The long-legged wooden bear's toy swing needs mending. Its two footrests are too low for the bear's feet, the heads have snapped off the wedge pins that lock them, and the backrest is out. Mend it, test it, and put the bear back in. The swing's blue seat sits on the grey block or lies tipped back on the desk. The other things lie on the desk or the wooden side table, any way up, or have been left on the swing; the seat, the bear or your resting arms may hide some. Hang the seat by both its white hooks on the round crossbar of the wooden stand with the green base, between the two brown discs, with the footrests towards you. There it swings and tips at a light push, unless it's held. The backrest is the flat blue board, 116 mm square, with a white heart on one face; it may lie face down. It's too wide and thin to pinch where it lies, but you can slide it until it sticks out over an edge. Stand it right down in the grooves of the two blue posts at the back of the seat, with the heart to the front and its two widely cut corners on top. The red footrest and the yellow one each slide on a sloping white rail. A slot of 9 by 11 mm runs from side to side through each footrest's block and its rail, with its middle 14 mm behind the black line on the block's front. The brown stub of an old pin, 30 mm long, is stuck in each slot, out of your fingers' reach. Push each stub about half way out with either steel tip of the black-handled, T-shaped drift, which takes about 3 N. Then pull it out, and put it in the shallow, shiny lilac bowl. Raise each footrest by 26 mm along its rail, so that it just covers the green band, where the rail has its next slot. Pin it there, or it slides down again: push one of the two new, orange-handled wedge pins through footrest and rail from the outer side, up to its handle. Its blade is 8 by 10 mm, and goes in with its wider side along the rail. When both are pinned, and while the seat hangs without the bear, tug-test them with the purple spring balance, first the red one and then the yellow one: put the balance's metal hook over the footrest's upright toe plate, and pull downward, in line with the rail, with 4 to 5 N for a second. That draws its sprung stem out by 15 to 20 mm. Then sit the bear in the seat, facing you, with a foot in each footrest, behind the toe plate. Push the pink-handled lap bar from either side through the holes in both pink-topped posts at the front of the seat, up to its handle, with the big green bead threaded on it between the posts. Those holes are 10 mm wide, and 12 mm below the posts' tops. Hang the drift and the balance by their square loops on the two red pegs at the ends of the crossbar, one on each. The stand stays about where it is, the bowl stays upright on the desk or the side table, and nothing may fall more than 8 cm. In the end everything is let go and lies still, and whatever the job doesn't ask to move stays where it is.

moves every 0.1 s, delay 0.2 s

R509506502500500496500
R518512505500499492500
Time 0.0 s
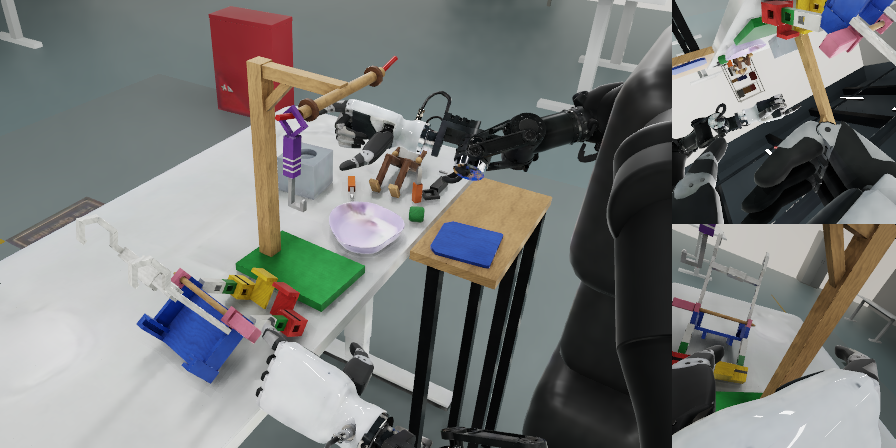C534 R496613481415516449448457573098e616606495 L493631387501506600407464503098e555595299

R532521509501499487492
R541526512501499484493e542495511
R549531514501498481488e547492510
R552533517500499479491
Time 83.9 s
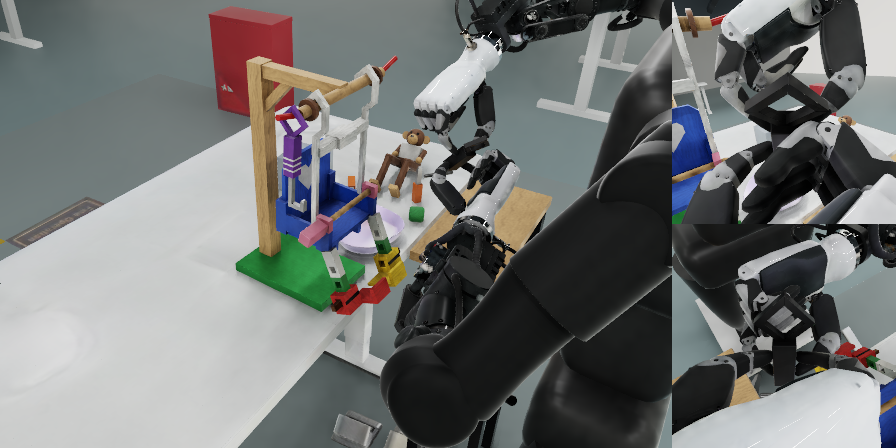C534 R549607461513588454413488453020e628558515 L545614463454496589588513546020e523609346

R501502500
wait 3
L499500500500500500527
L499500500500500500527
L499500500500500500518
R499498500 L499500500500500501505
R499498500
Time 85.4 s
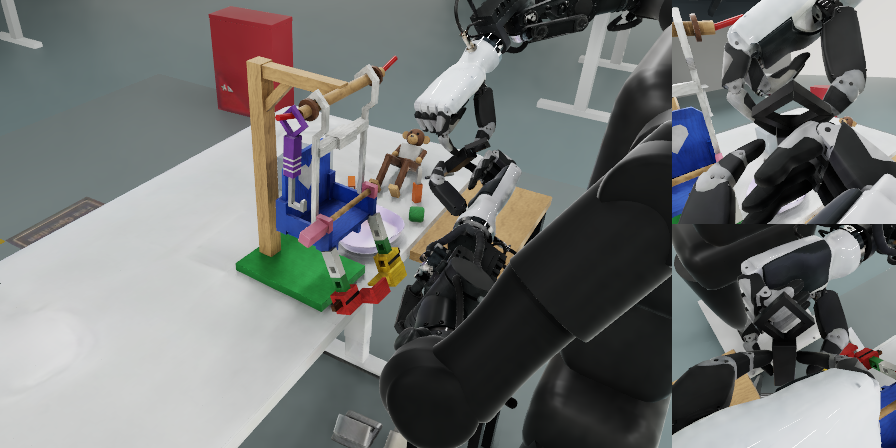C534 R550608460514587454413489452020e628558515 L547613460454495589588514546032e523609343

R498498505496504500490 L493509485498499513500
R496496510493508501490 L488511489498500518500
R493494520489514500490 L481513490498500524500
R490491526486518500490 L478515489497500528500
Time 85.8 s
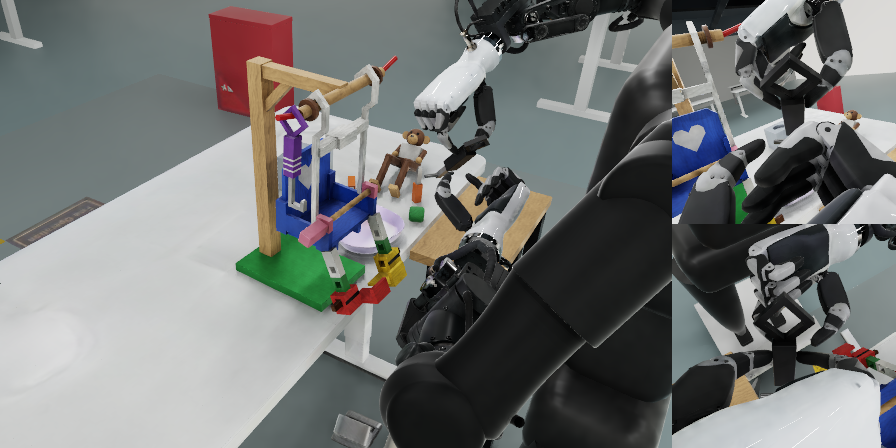C534 R549607462511585449411486458020e630558515 L545616454455488588584529546032e522605337

R487488534485521500490 L476515486497500530505
R485486537483523500490 L476513485498501531505e493485487
R484484538483524500490 L476513484499501531505e495487486
R485484537483523500490 L477514482499501530500
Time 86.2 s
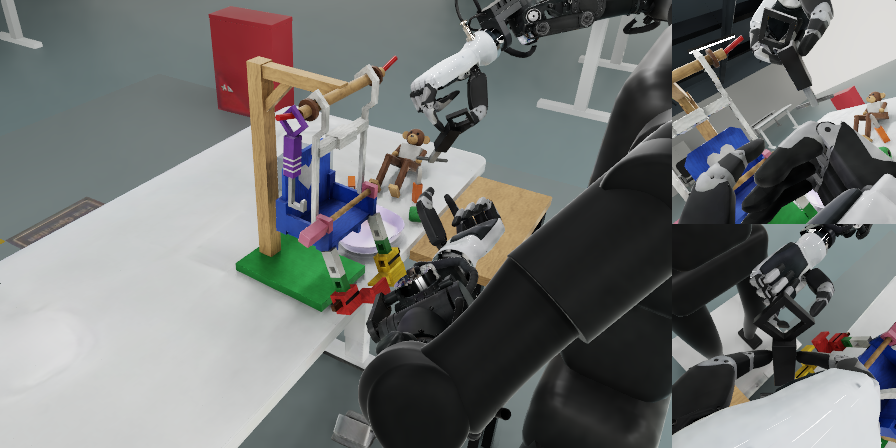C534 R543601473492571430403479489020e637559515 L536621449465472589563563545033e517599333

R486483532483523499490 L477513481500501530505
R486484529484523497490 L476510481501501530500
R486485520485520497490 L476510481501502530500
R486486514487517497490 L475510481501502530500
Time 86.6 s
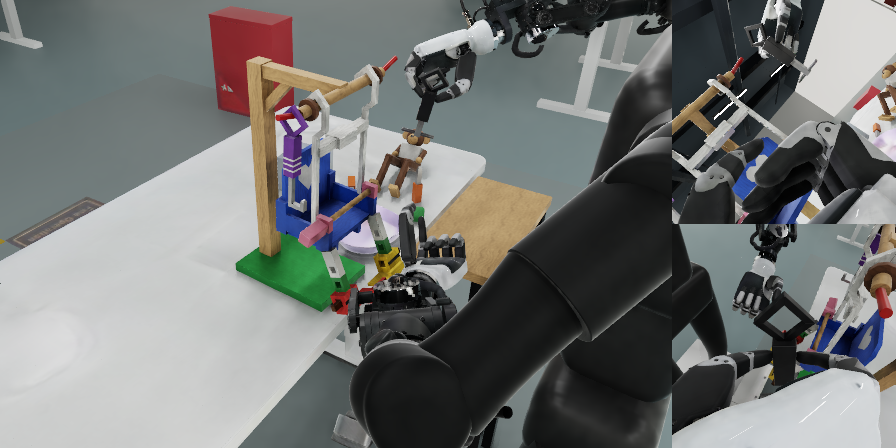C534 R536593486467552421405483527020e641559514 L527626442482459589531584545035e515593329

R486489509488514496490 L474510481502502530505
R485490506490513497490 L474509481502503530505
R486491502492510498490 L473510482502503530505
R488493500494507498490 L472509483502503530500e502497493
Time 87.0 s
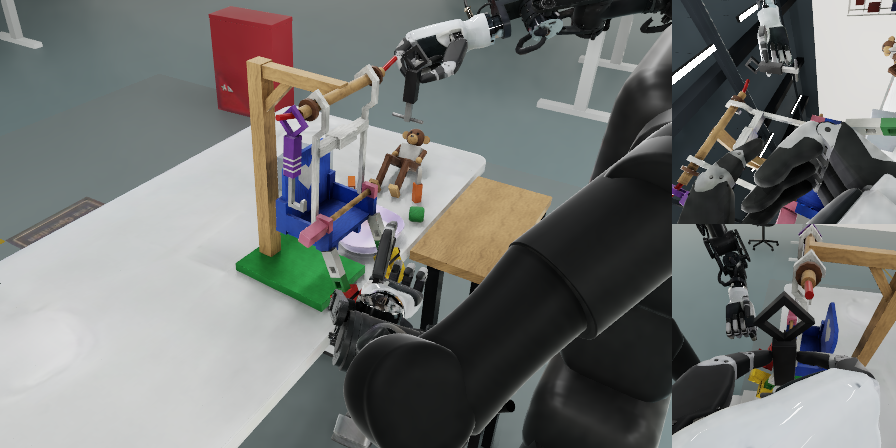C534 R530588492451540423414494551020e642558514 L518629434506453588494588547036e514589325

R493495500497504499490 L473511486502503530505e503501496
R497497498 L473514488502502529500
R499499498 L475516494502502529500
L476516500502502529500
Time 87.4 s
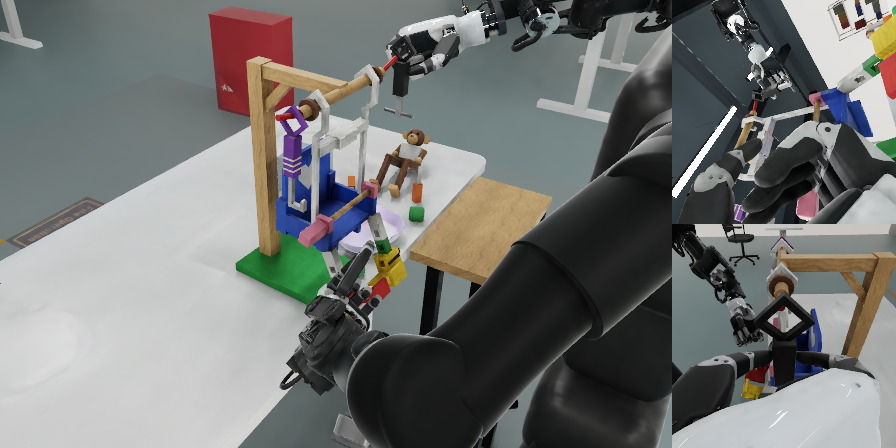C534 R527587492446537424418499557020e640559514 L506633428531459586459575551038e514588324

L479519507501503529500
L482523512500502529500
L489522515500502524500
L494519516500502519500
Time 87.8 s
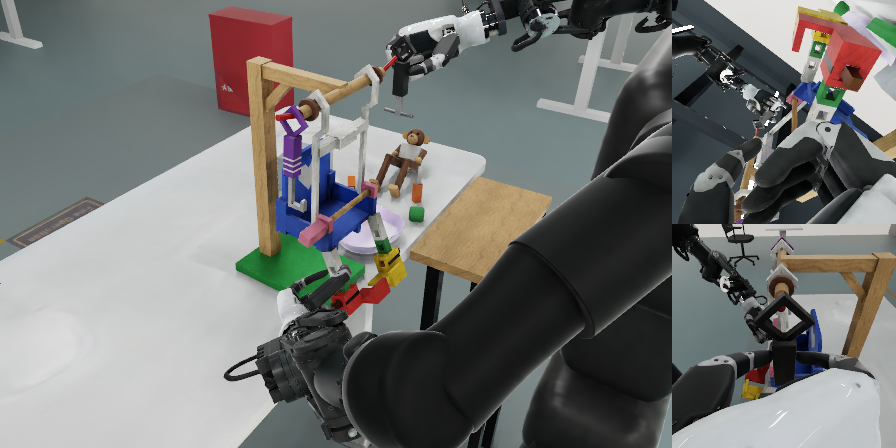C534 R527587492446537424418499557020e640559514 L497641429549477584432550553038e514591328

L503509519500501510500
L511501522
L515497522
L514496520
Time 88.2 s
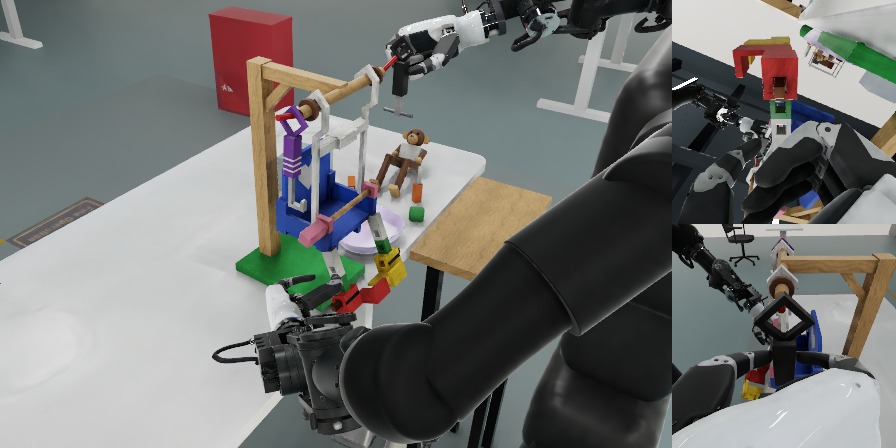C534 R527587491446536424418499557020e640559514 L496646436553486584425538554038e514594334

L510497512500500500460
L505499505500500500460
L502500501500500500484
L501501501500501500486
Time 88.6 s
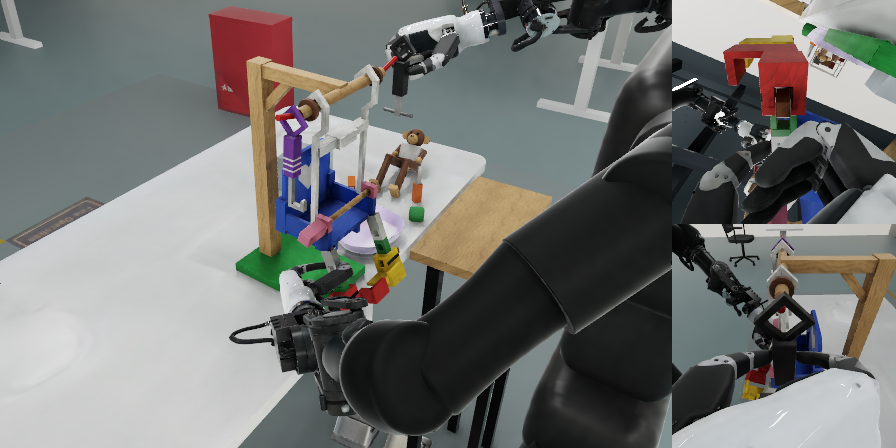C534 R527587491446536424418499557020e640559514 L499645441553486584425538554020e513595336

L501501501500501499486
L502501501500500499486
L502501500
hold
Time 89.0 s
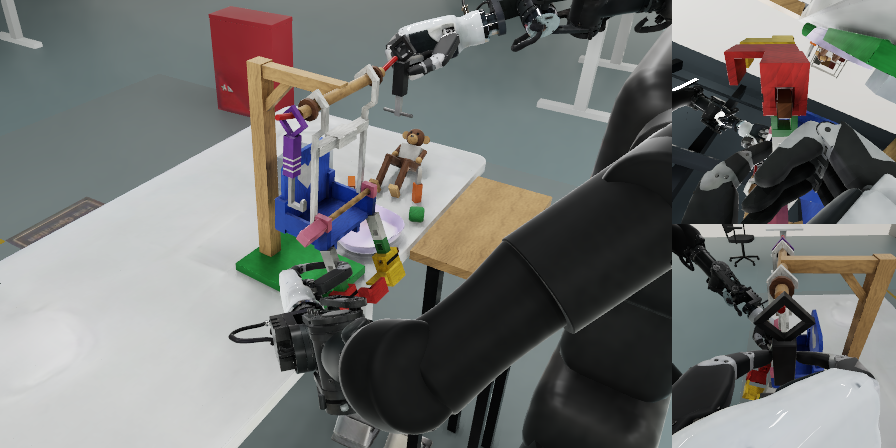C534 R527587491446536424418499557020e640559514 L499645441553486584425538554020e513595336

hold
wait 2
R496503494501499500490
R492505488502498499490
R490506484
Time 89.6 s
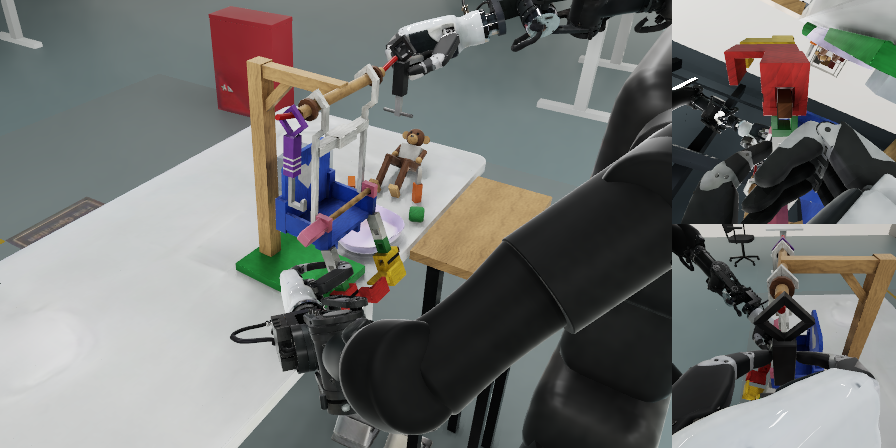C534 R526587491446537424418498557020e639559514 L500645441553486584425538554020e513595336

R490505484
R490505484
R490505484
R494506490
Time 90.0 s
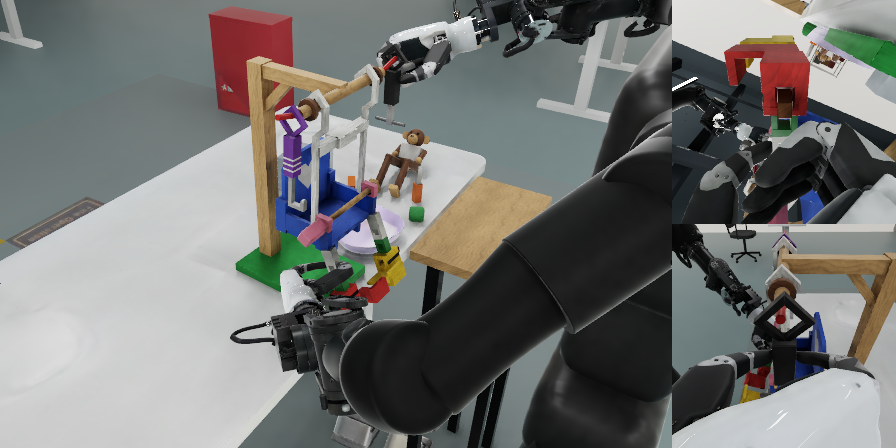C534 R522589485448538424417499556020e635561515 L500645441553485584425538554020e513595336

R497507495
R499507499
R500508500
R500506501
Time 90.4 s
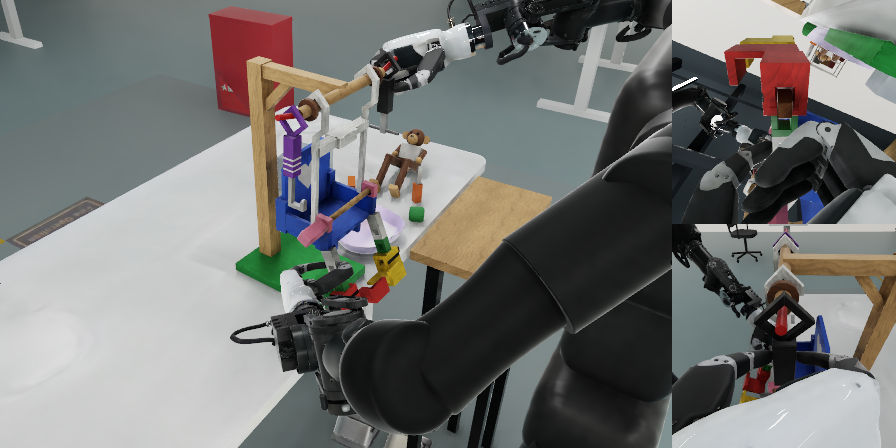C534 R520591482448538423417498555020e632562515 L500645441553485584425538554020e513595336

R500504501
R500503501
R501503502
R501503502
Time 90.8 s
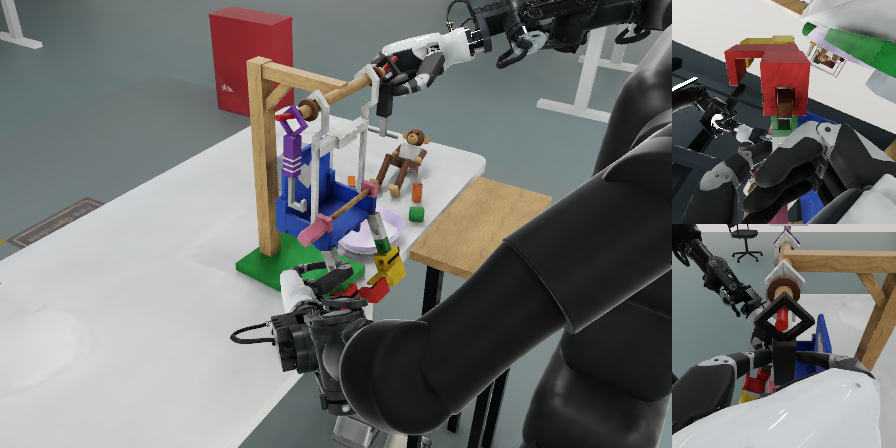C534 R520591481448538423417498555020e632563515 L500645441553485584425538554020e513595336

R501503502
R500502502
R500502501
R500502501500500500539
R500502501500500500539
R501502501500500499524
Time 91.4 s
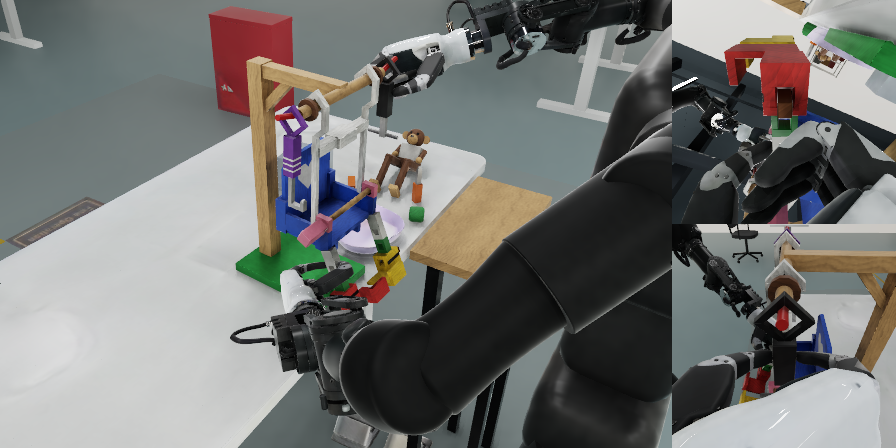C534 R520592481448538423417498555022e632563515 L500645441553485584425538554020e513595336

R500498499500500500506
R500497499
R500497499
R500498500
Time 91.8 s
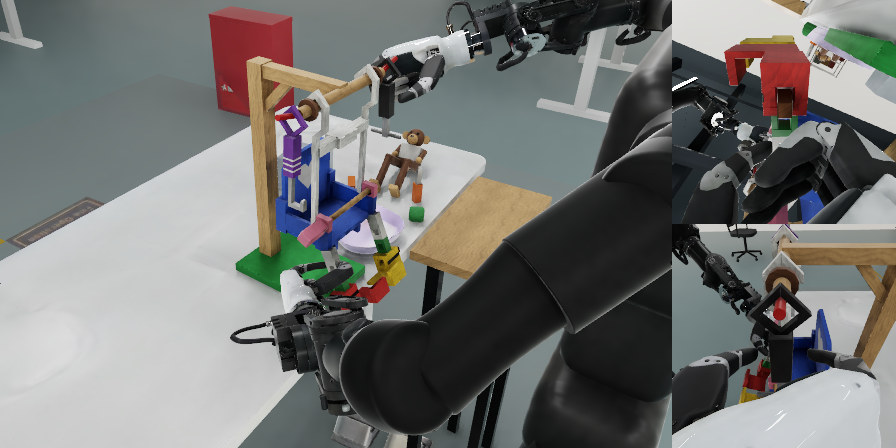C534 R520593482448538424417499556044e632563515 L500645441553485584425539554020e513595336

R505494508
R511491517
R513496520501500499500
R513504517501501496500
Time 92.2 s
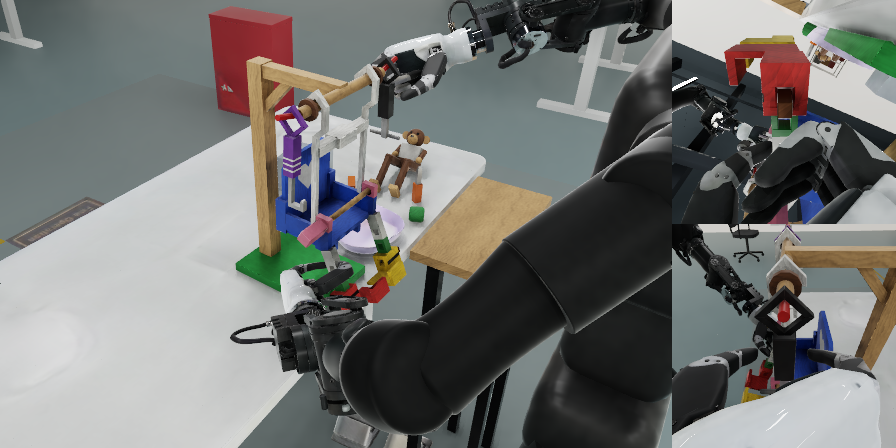C534 R523591484449538423416499555044e634562515 L500645441553485584425539554020e513595336

R510527504502500490496
R507549494504500485500
R506560485504499484495
R506562483503498485500
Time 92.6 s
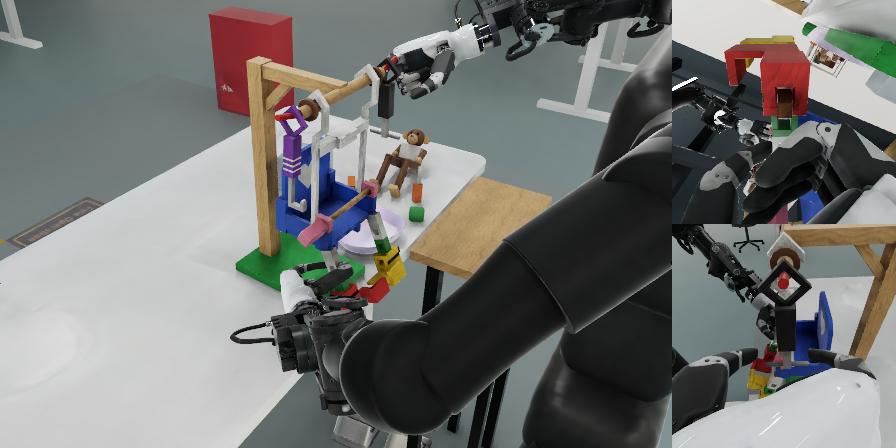C534 R527600487454547425417507556044e635562515 L500645441553485584425539554020e513595336

R506563481503497485493
R505563481504497485494
R504562480504497485494
R503563479505497485500
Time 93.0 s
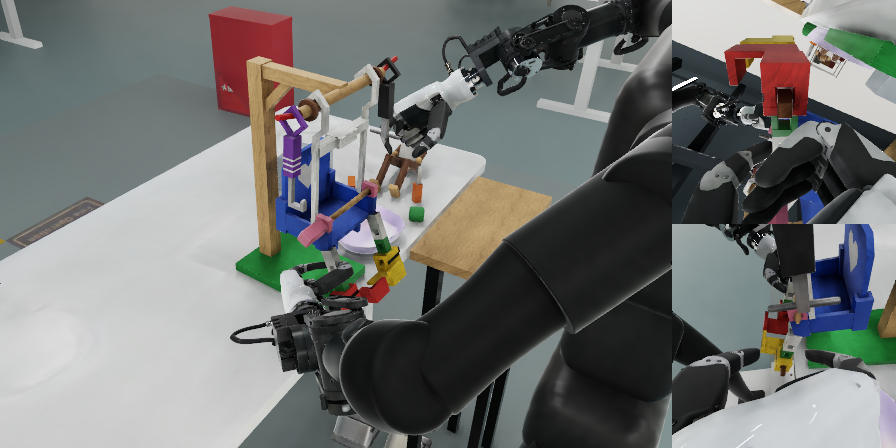C534 R528624481467560427418520554038e627568514 L500645441553485584425539554020e513595336

R501558482504497485500
R501552484503497486500
R500539489503498489500
R500529491502498492500
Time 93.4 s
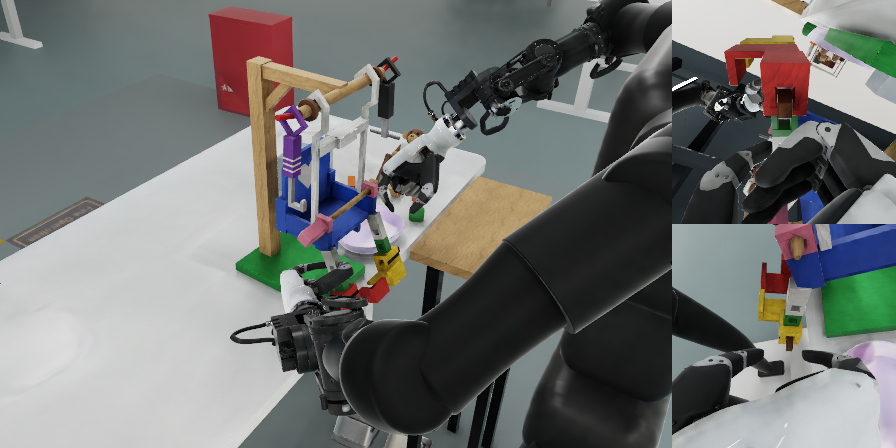C534 R529647475483570430422533553034e615575512 L500645441553485584425539554020e513595336

R500515496500499496500
R501506498e495498499
R502503500e497496500
hold
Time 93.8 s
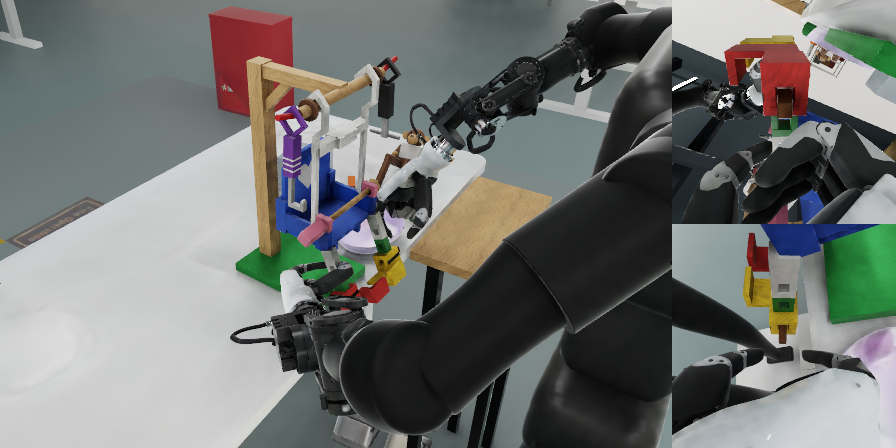C534 R529654473489571431424539552034e610578510 L500645441553485584425539554020e513595336

hold
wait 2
R498504494
R495508488
R496509485
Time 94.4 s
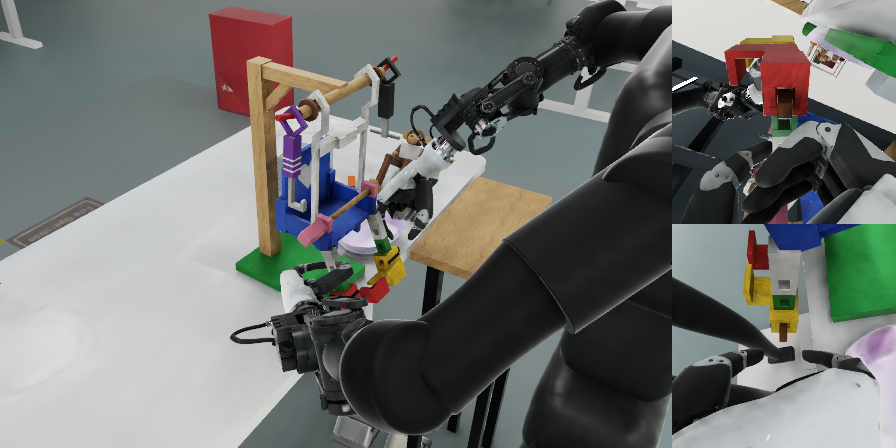C534 R528655472488572431424538552034e608578509 L500645441553485584425539554020e513595336

R497509487
R498508490e488498496
R499506492e489495497
R498502496501499500470
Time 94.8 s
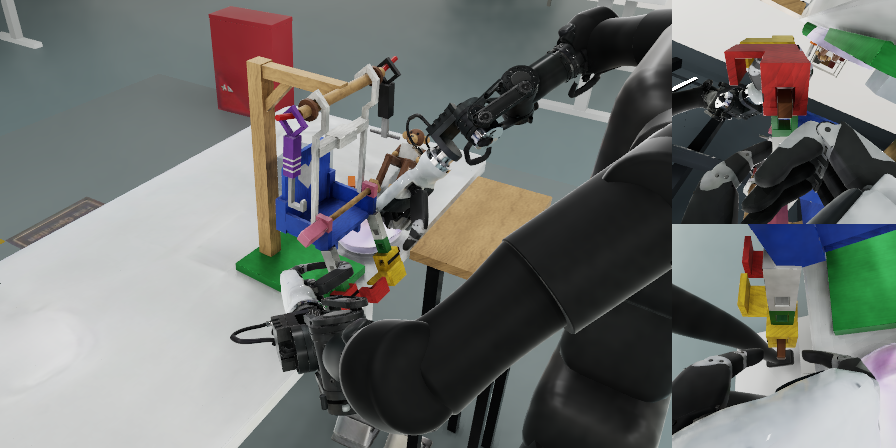C534 R527658467489571431424539552034e605579508 L500645441553485584425539554020e513595336

R498500498501499500470
R500500499500500500495
hold
hold
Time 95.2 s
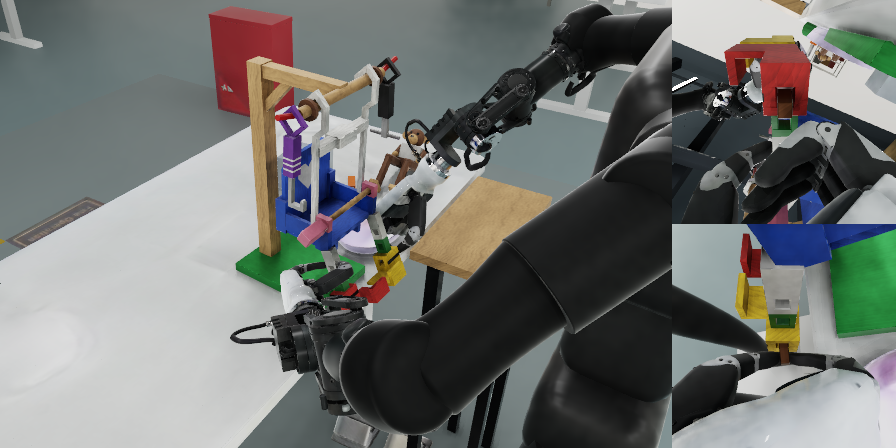C534 R526659466489572431424538552007e603578507 L500645441553485584425538554020e513595336

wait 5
R503500503
R506500507
R508501512
R509502515
R509502523504500499499 L497500499
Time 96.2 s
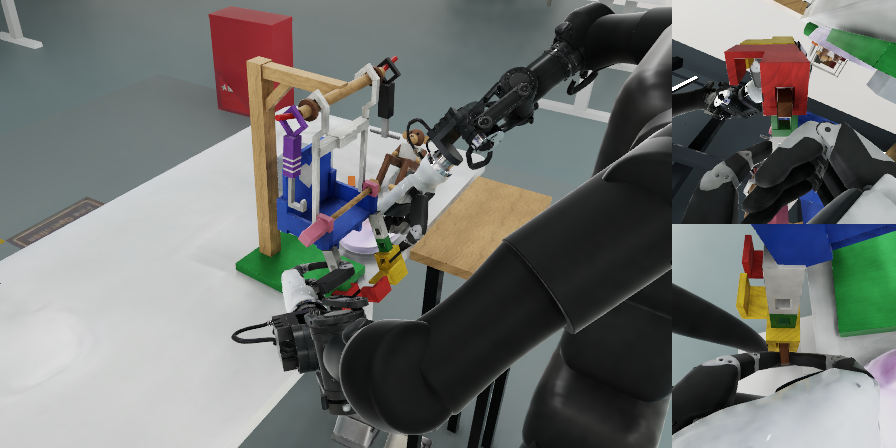C534 R528658467489571430423538551007e605578508 L501645441553485583426539555020e513595336

R510502530506500499499e506487506 L495500498
R497498541514499501499e498483504 L496500498
R483491546520496505499 L497500499
R472489550526495507499 L497500499
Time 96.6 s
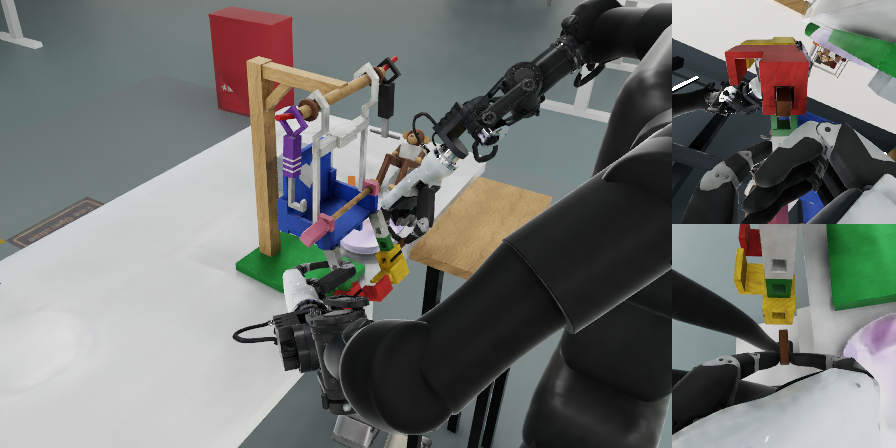C534 R530658477491577437422534553007e606574509 L501645441553485583426539555020e513595336

R469491549530495506499 L497500499
R469499542526494504499 L497500499
R472507537521494501499 L497500499
R485517522512497499499 L497500499
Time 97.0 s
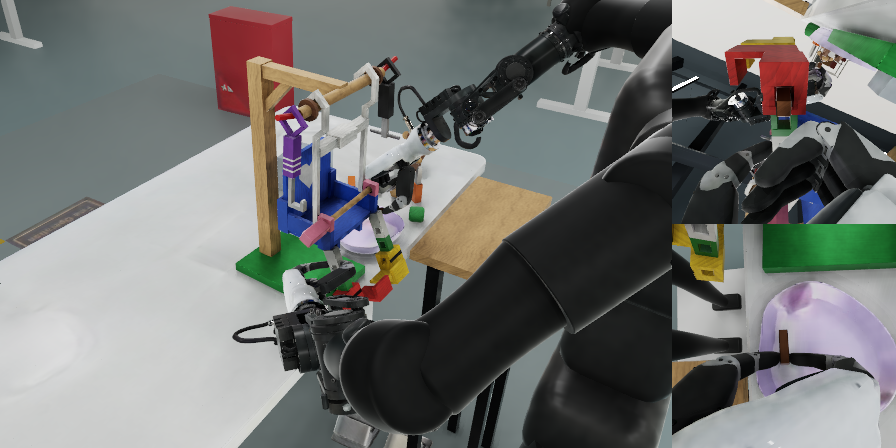C534 R519656497487594469416506554007e600571507 L501645441553485583426539555020e513595336

R493521508505498500499 L497500499
R500525502 L497500499
R501525501 L497500499
R501515500500500500527 L497500499
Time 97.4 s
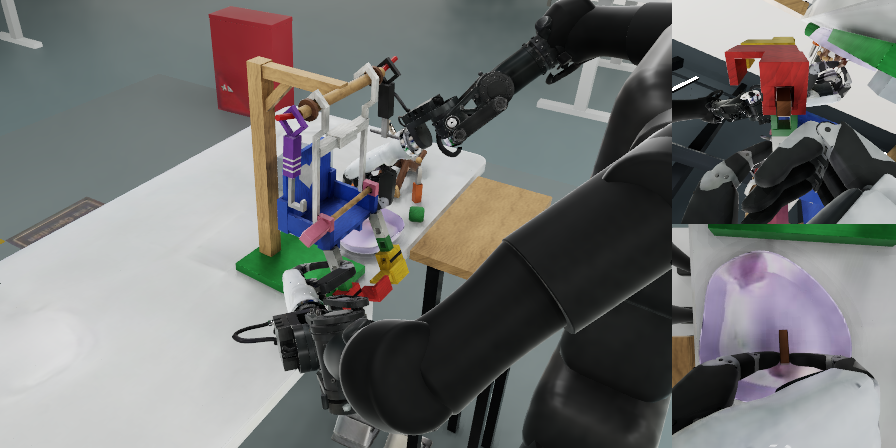C534 R514663503488597479414500551007e595575503 L501645441553485583426539555020e513595336

R501506500500500500527 L497500499
R500501502501501500515 L497500500
R500500501501500500505 L497500500
R501501501 L497500499
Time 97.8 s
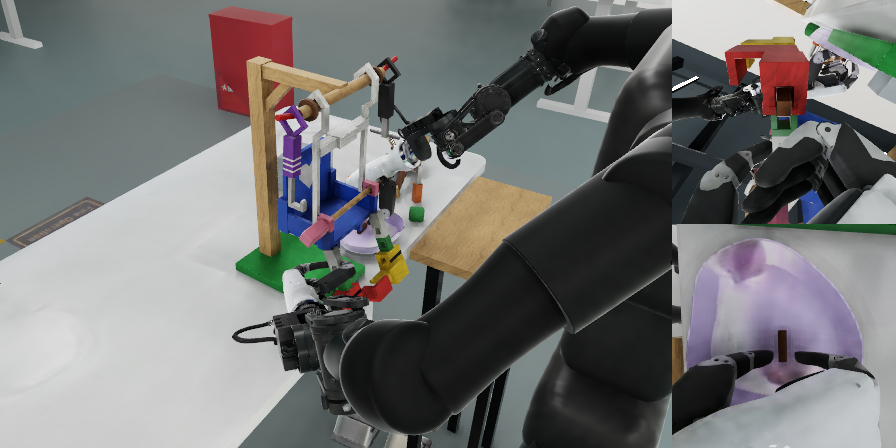C534 R514667503487597479414500551020e594578502 L501645441553485583426539555020e513595336

L497500499
L497500500
L497500500
L497500499
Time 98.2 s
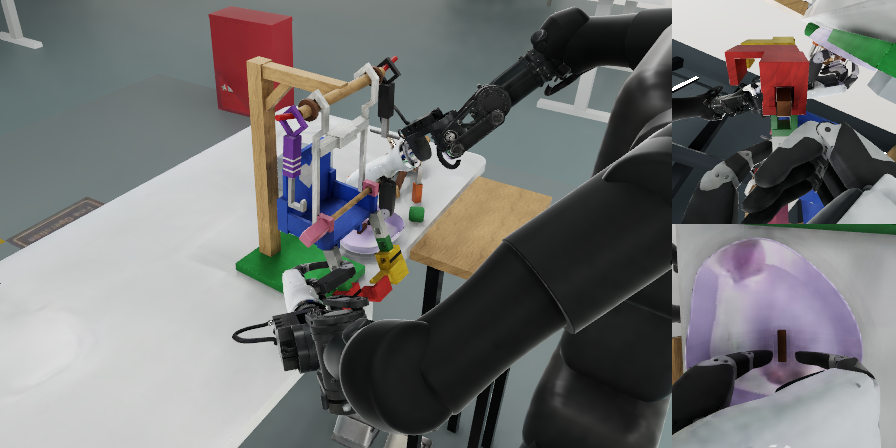C534 R515667503488597480414500551020e594577503 L500645441553485583426539555020e513595336

L497500499
L498500500
L498500500
L498500500
L498500499
L497500499
R500488500 L498499500
R500477500 L498499500
R497471504503498499500 L498499500
R495473507506496499500 L498499500
R494483517515491498500 L498499500
R494493525523486496500 L498499500
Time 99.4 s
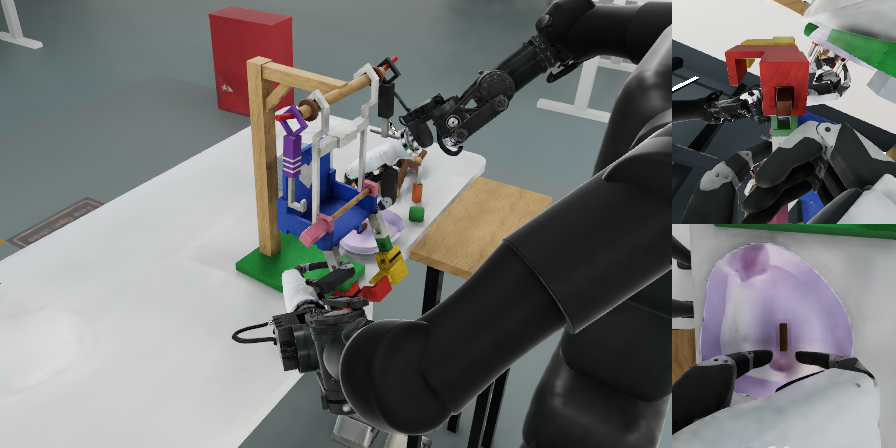C534 R515658505490598483413499549020e594572504 L500645441553485583426539554020e513595336

R494499528526484495500
R493500528526483495500
R493503528526483495500
R492504528526483495500
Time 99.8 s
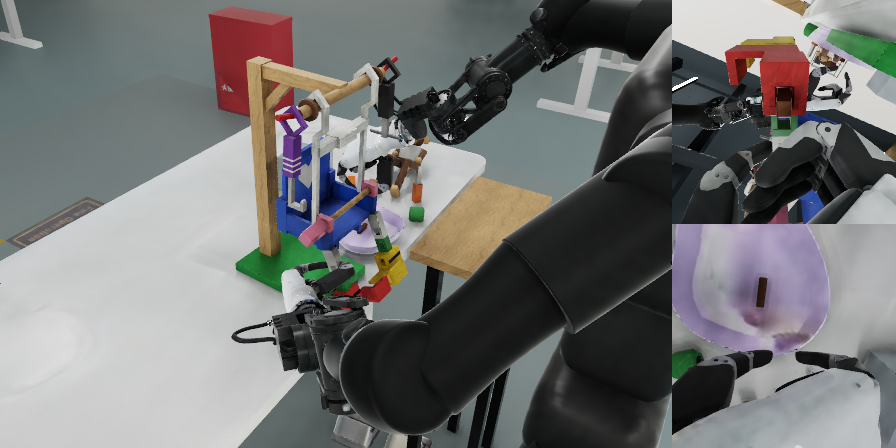C534 R513658517496598517404492527020e590570501 L500645441553485583425539554020e513595336

R493507525524484495500
R496510523522486495500
R497509516516489496500
R498508510511492498500
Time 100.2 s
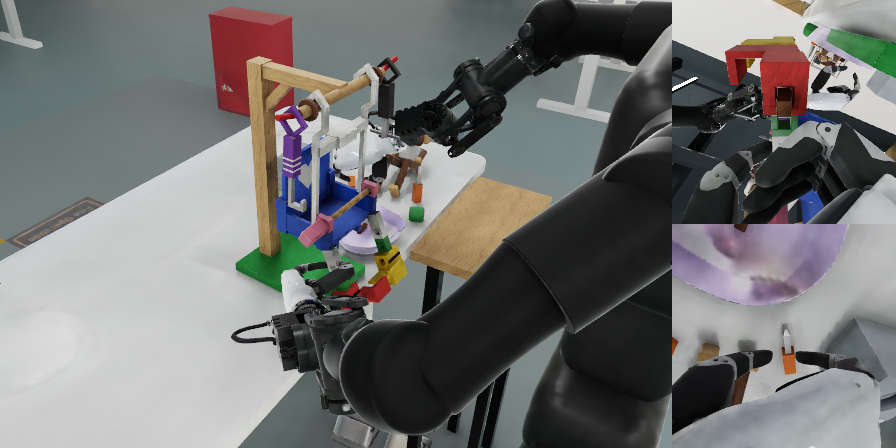C534 R511660530495586551400493501020e586573497 L500645441553486583425539554020e513595336

R498504504506496499500
R500503500
hold
hold
